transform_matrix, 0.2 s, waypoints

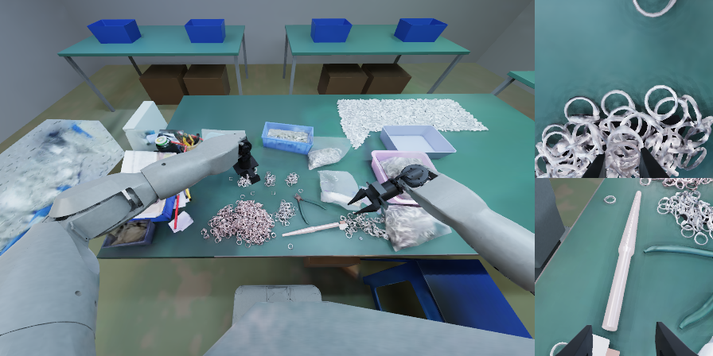R 409 -261 118, -28 78 -56, 94 33 0, 36. L 617 156 32, 0 0 -100, -50 86 0, 19. Base. Camera 160 59 671, 57 0 -82, -1 -100 0
right matrix: -0.186 0.942 -0.278 0.409 0.525 0.334 0.783 -0.261 0.831 0.000 -0.557 0.118; gripper: 0.036
left matrix: -0.863 -0.505 0.001 0.617 -0.505 0.863 0.001 0.156 -0.001 0.000 -1.000 0.032; gripper: 0.019
base: 0.000 0.000 0.000

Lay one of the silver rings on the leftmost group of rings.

right matrix: -0.180 0.943 -0.281 0.408 0.526 0.333 0.783 -0.260 0.832 -0.007 -0.555 0.117
left matrix: -0.860 -0.509 -0.005 0.617 -0.509 0.860 0.006 0.156 0.002 0.007 -1.000 0.031; gripper: 0.034
base: 0.000 0.000 0.001
